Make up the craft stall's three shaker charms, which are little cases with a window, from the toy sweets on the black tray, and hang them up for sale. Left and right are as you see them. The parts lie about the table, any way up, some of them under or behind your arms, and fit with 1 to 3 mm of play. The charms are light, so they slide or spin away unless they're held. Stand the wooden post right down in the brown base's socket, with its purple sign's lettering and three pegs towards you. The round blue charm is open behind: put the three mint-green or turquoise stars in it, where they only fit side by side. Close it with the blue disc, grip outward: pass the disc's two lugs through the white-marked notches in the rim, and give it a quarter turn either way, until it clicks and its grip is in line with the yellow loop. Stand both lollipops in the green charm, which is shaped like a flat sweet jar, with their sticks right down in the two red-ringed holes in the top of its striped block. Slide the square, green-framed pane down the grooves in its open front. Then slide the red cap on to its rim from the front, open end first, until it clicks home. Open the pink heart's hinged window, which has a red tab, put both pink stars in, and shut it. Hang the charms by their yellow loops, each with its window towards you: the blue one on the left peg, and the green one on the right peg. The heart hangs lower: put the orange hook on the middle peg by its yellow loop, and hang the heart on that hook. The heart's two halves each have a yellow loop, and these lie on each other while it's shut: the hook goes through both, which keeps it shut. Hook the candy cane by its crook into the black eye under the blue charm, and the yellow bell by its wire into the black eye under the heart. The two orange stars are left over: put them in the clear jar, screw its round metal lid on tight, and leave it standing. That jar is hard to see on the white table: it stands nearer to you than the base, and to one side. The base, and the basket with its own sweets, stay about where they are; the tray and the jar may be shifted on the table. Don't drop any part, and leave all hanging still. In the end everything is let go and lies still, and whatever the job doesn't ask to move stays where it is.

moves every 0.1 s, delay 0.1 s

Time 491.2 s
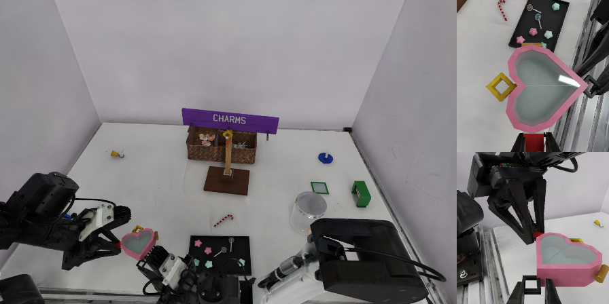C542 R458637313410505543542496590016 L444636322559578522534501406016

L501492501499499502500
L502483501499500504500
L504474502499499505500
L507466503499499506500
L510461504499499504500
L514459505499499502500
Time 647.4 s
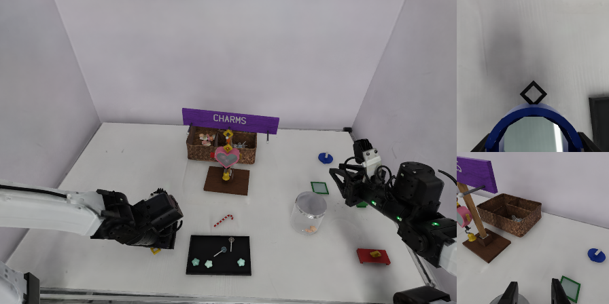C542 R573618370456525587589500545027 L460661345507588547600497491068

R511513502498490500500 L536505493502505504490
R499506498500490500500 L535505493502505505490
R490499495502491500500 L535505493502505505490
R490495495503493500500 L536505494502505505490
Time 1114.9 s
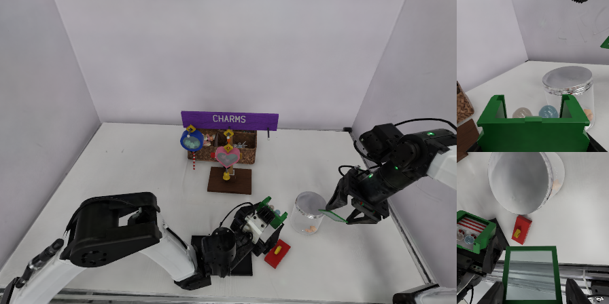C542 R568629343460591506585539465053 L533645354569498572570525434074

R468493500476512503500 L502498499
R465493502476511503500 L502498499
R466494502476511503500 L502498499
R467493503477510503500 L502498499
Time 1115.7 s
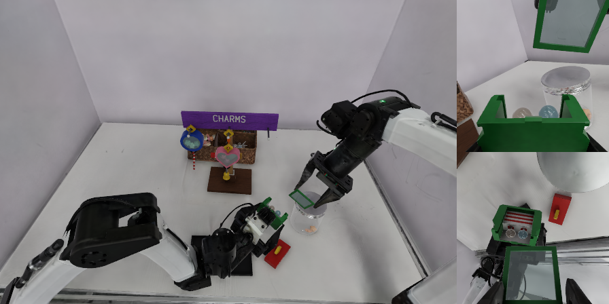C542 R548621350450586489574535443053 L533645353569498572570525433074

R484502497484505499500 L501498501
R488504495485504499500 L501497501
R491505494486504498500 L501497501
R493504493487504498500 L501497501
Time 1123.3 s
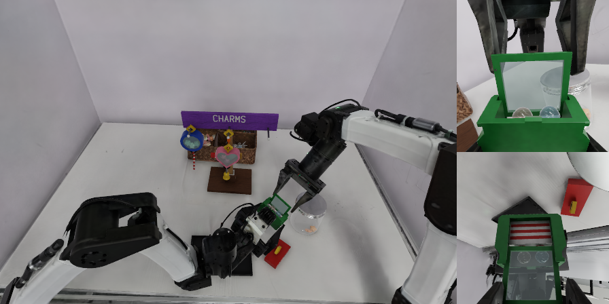C542 R538633353447580471570522433053 L533645353569498572570525433074

R502493499
R502493499
R502493499
R502493499
R502493499
R502493500
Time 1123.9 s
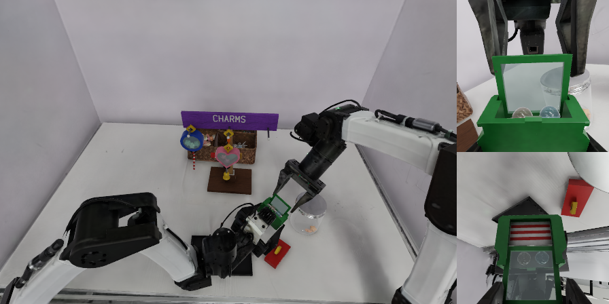C542 R538632353446579471570523433053 L533645353569498572570525433074

R502495500
R502497500 L500503500
L500503500
L500503500
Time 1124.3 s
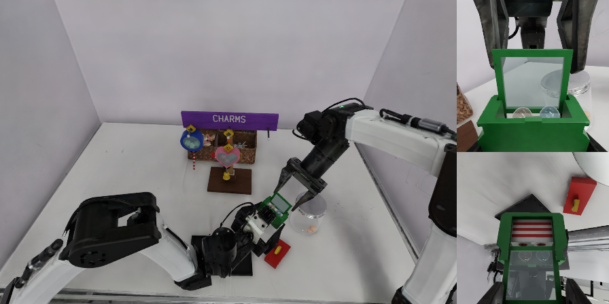C542 R538631353445579472570525433053 L533644353569497572570525433074

L500503500
L500503500
R499503501 L500503500
R498506501 L500503500
R497508500 L500503500
R497511500500500499500 L500503500
R496512500 L500503500
R497512500 L500503500
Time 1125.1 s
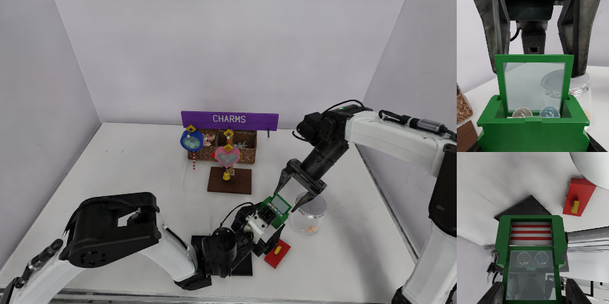C542 R538632353445579472570525433053 L533644353570497572570525433074

R497510501 L500503500
R498509501 L500503500
R498507501 L500502501
R498507500 L500502501
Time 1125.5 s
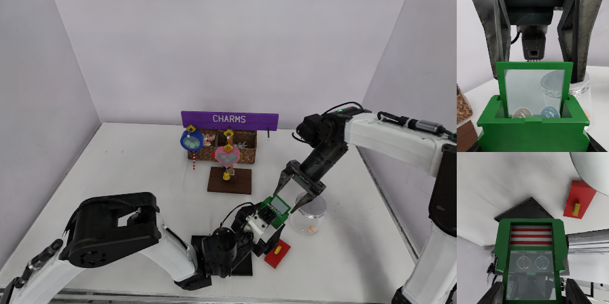C542 R538633353445579472570526433053 L533644353570497572570525433074

R498507500 L500502501
R498507501 L500502500
R499506500 L500502500
R499505500
R499505500
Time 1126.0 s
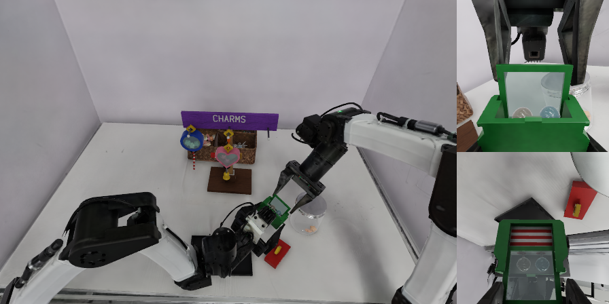C542 R538634353445579473569526433053 L533644353569497572570525433074

R500504500 L501502500
R500503500 L501502499
R500503500 L501502499
R500503500
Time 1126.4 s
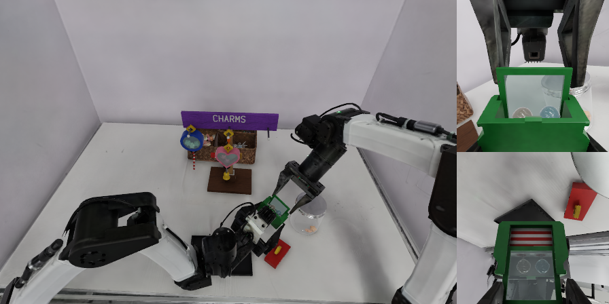C542 R538634353445579473570525433053 L533644353569497572570525433074

hold
hold
hold
hold
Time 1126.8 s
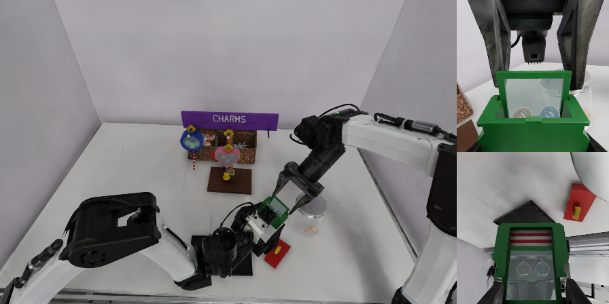C542 R538635354445579473570525433053 L533644353569497572570525433074

R501499499500500499514
R501500499500500499509
R501499499500500499505
R501499500
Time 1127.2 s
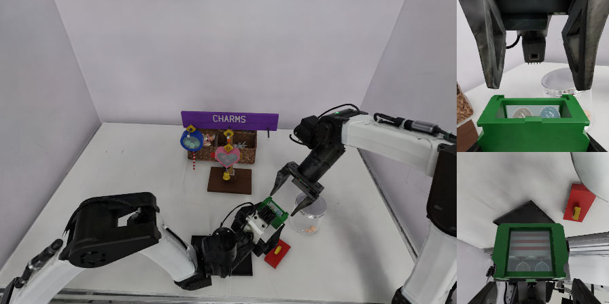C542 R538635353446580473570524433062 L533644353569497572570525433074

hold
hold
hold
hold
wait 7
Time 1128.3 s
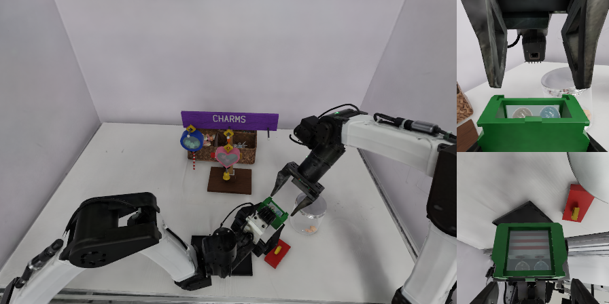C542 R538635353446580473570524433062 L533645353569498572570525433074

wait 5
R504493503
R508487506
R511481507
R514480507
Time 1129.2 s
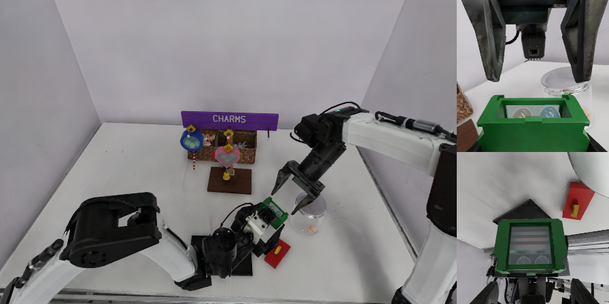C542 R538632354446580473569525432062 L533645353569498572570525433074

R511488503
R507495499
R504500497
R502502499
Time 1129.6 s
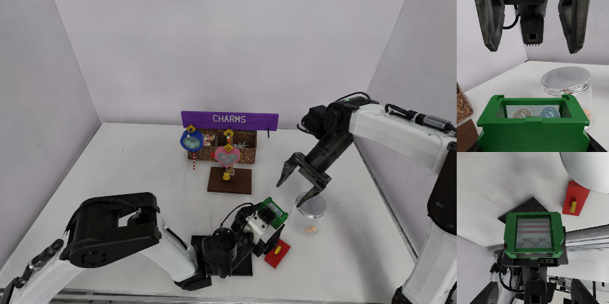C542 R541628355446580473569524432062 L533645353569498572570525433074

R502502500
R501501501
R501501502
R501501502
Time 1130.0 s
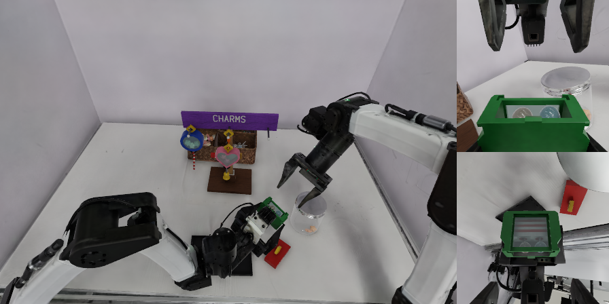C542 R541628355446580472570524433062 L533645353569498572570525433074

hold
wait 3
R498499497504497500500 L485497504
R497499494508493500500 L471494507
R496498491512490500500 L458492509
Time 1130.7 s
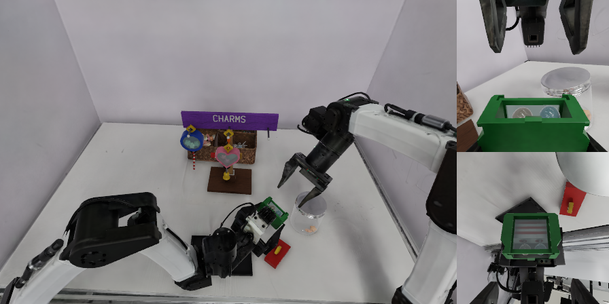C542 R542629355447580473571525434062 L532646353569499572570526433074

R497499489514488500508 L450484510
R497500487516487501508 L451468509502500495500
R497501488517487501505 L455461505503501492500
R498503490517487501500 L456463502503502493500
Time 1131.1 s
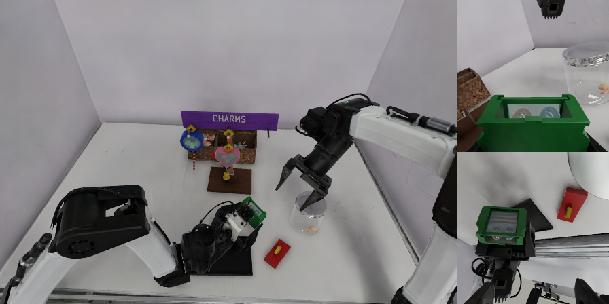C542 R541629353450583476577530444069 L518648357567503574570528435074

R497504491518486500500 L455469501503503494500
R497505492517487500500 L455474502502503496500
R498506492517487501508 L454474502502503496500
R498506493518487501508 L454473502502503496500
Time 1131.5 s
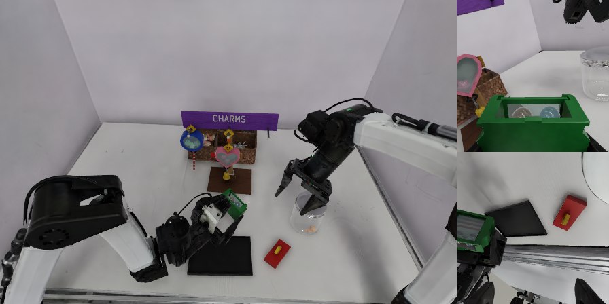C542 R541631350453586481584537459072 L503643359567502574571527435074

R498506494518487501505 L455474500502503495500
R497506494518486501500 L455476500502503495500
R497506495519486501500 L455478499502504496500
R497507495518487501500 L456480499502504497500
